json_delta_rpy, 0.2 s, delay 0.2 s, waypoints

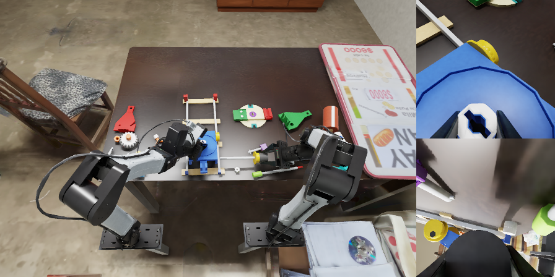R 276 -243 62, 18 72 -67, -96 -2 -29, 40. L 331 3 79, 53 -59 -62, -66 -74 14, 28. Camera -98 -2 843, 51 -2 -86, -2 -100 2

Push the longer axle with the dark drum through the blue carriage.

{"right": {"position": {"x": -0.4, "y": 6.7, "z": 1.2}, "rotation": {"roll": -0.1, "pitch": 0.0, "yaw": 0.0}, "grip": 0.00}, "left": {"position": {"x": 0.0, "y": 0.6, "z": -0.3}, "rotation": {"roll": -0.1, "pitch": 0.2, "yaw": -0.1}, "grip": 0.00}}
